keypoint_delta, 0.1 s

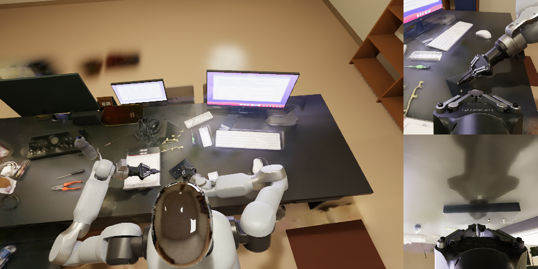R -148 1245 561, -48 56 67, -81 0 -58, 3. L -262 1128 482, 80 56 22, 27 0 -96, 0. Camera 1278, -2 84 54, 100 2 0

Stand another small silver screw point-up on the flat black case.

R501505501497499497504499503 L500500500501500496498500505
